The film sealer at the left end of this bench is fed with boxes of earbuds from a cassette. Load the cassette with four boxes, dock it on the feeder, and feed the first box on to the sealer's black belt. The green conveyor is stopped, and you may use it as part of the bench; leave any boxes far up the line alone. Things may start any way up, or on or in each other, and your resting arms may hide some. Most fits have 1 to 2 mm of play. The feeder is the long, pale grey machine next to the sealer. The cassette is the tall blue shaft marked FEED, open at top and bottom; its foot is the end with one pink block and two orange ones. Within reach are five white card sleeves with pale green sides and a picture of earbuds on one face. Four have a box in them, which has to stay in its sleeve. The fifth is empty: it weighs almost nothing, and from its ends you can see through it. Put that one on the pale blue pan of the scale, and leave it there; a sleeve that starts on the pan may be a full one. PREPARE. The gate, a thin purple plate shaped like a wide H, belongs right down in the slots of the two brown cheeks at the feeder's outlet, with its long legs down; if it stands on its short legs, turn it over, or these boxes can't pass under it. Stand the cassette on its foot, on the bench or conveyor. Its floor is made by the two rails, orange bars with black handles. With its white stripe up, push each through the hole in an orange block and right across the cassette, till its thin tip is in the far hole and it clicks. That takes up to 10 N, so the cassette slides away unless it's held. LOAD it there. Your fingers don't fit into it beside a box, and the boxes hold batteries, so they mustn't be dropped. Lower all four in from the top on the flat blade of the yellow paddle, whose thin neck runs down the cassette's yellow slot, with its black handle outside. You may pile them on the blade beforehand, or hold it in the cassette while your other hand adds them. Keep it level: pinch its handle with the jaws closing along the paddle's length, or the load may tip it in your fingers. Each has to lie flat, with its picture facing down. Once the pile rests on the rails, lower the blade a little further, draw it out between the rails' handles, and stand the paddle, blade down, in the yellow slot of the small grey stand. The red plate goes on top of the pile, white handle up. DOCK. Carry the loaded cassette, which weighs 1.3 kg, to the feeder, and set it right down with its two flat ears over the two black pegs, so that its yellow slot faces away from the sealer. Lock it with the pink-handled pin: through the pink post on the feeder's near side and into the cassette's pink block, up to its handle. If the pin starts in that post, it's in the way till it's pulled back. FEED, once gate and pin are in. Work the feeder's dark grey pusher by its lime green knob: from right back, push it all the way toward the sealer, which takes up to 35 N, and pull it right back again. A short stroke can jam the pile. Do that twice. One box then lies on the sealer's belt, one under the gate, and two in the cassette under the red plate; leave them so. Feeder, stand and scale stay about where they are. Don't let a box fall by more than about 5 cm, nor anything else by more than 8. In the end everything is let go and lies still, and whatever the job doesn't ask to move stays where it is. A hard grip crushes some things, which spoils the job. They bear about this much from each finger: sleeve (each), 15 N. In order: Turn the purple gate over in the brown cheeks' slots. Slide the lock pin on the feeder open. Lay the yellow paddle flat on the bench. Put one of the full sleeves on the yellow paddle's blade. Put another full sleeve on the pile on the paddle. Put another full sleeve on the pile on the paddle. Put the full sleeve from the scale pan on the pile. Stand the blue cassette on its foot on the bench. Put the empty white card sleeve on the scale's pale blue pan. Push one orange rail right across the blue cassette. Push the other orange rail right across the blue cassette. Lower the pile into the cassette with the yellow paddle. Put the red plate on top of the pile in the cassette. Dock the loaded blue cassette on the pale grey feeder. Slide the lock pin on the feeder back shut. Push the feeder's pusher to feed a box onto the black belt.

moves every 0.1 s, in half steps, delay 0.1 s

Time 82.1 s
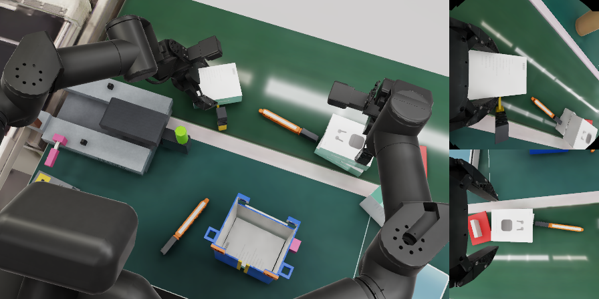C570 R583782359500600499538501592109e563692277 L493801403550586509518500402097e411700348

L499510504e500518494
L498506501e495514497
L498506494
L493504498
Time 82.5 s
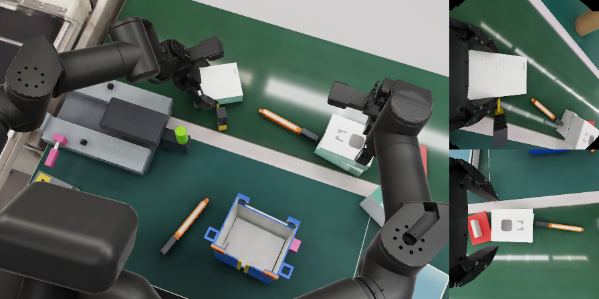C570 R583782359500600499538501592109e563692277 L494802404550586509518500402097e412702347

L495504497
L495504497
L498504499
hold
hold
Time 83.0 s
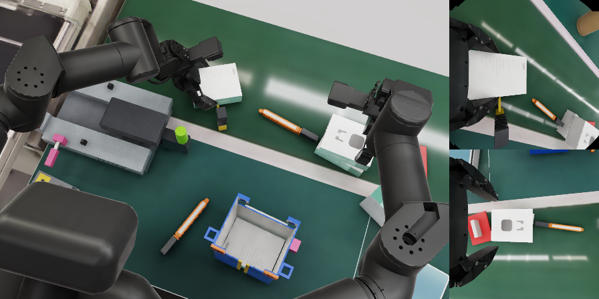C570 R583782359500600499538501592109e563692277 L493803404549586509518500402097e411702347

hold
hold
R498514501 L500500500502500499514
R498528499 L500500500502500499511
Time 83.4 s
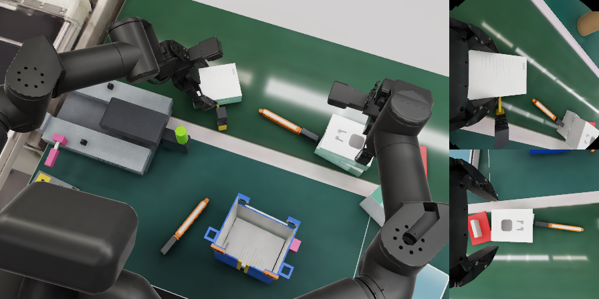C570 R583782359500600500539501592109e562692277 L493803404549586509518500402098e411702347

R496548499 L502490506501500498510
R496558499 L504480514501500498505
R498562499 L497472511
R499560498 L489472505
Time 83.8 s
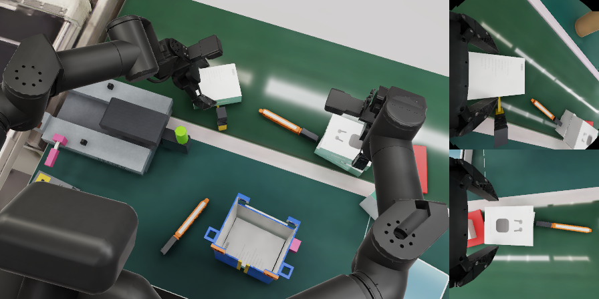C570 R583791359500600500538500592109e560695279 L494801404550586509518500402108e410701347

R499538498 L488484501
R498516499 L488482501
L487478497
R497500503 L479474499
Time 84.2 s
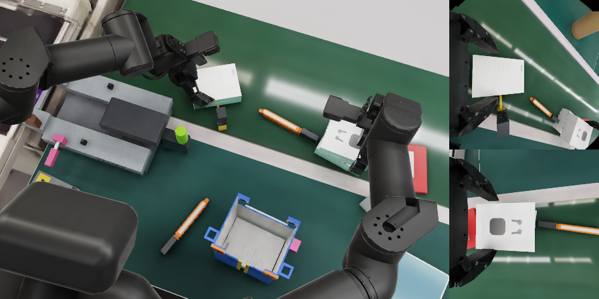C570 R584797358500600499539501592109e558699281 L492797404551586510518500402108e406698349

R497500503 L480478495
R497500503 L484482494
R497500503 L488486495
L489488497
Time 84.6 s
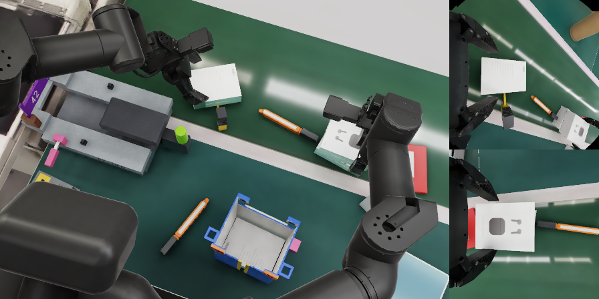C570 R584797358500600499538501592109e558699281 L489793403551586510518500402108e400694351

L487490497
L489490497501500502500
L489490497
L491492498e487504499
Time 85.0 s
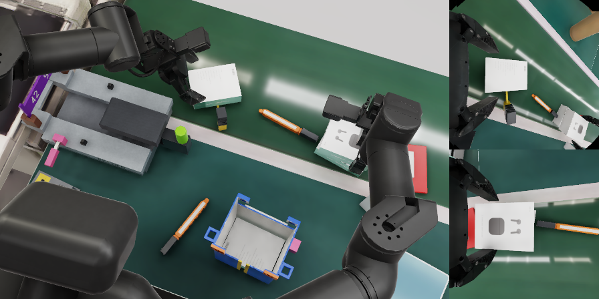C570 R583797358500600499538501592109e558699281 L487791402550586509518500402108e398693352

L492496502e489508499
hold
L499502496
L498504499
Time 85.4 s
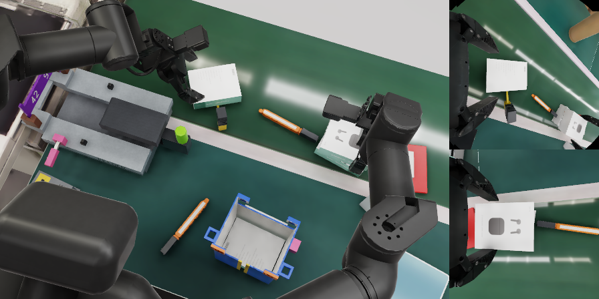C570 R583797358500600499538501592109e558699281 L486789402550586510518500402108e396693352

L498504499
hold
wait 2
R500500500500500500495
R500500500500500500495
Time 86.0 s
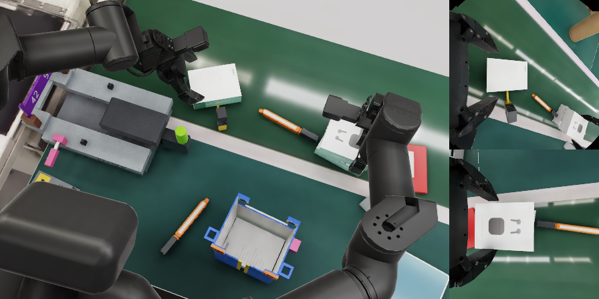C570 R583797358500600499538501592108e558699281 L486790402550586510518501402108e396693352

R500500500500500500495
R500500500500500500492
R500500500500500500492
R500500500500500500492
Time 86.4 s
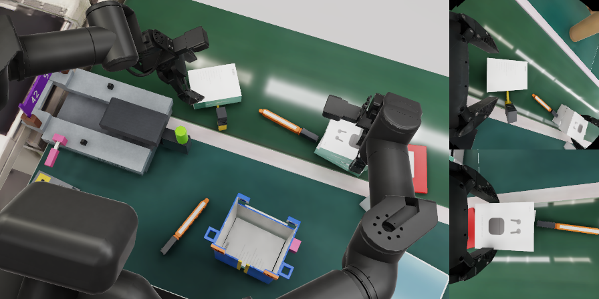C570 R583797358500600499538501592101e558699281 L486790402550586510518501402108e396693352

R500500500500500500494
hold
hold
hold
R500500500500500500506
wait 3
R502470499 L500488492493496496500
R504440501 L498478484485492490500
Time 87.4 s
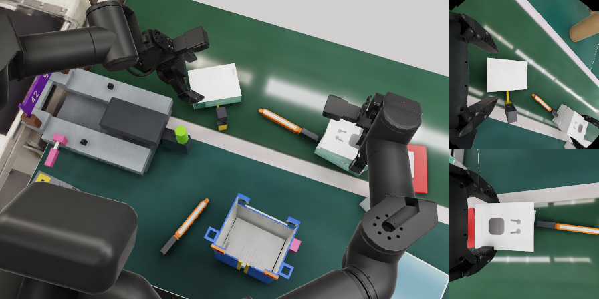C570 R583797358499600499538501592098e559698281 L486790402550586509519500402108e395693352

R509424504501502498500 L500472484482492488500
R480438510515492502500 L498474476478490487500
R448454516527482507500 L499476465475490484500
R462474504519488507500 L497486480485494490500
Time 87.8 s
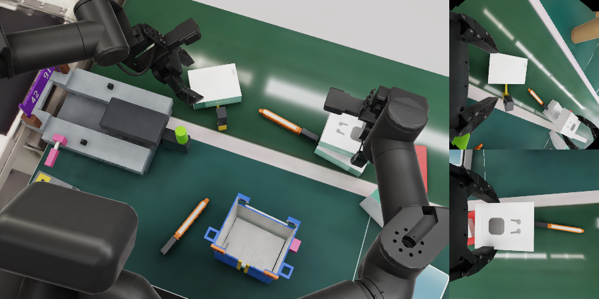C570 R580785360498600506535495594098e563693275 L485785397557582501524484404108e391693352

R460474505519486507500 L499480482485492490500
R449466511527480509500 L504464476477490483500
R437458511530478511500 L498458478474488482500
R438458508530480511500 L498460478476486481500
